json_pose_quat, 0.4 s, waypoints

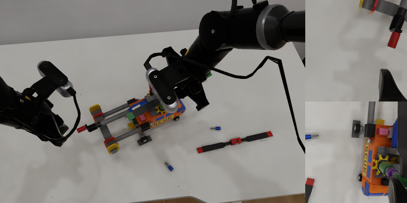R 341 -54 203, 11 31 -95, 88 42 24, 14. L 299 199 188, 22 -22 -95, -76 -65 -3, 25. Camera 19 24 718, 51 -6 -86, -11 -99 0
{"right": {"position": [0.341, -0.054, 0.203], "rotation": [0.033, -0.516, -0.841, -0.162], "gripper": 0.014}, "left": {"position": [0.299, 0.199, 0.188], "rotation": [0.054, 0.896, -0.415, 0.149], "gripper": 0.025}}

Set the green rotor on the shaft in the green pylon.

{"right": {"position": [0.342, -0.050, 0.196], "rotation": [0.033, -0.515, -0.841, -0.164], "gripper": 0.000}, "left": {"position": [0.298, 0.199, 0.188], "rotation": [0.055, 0.895, -0.417, 0.151]}}
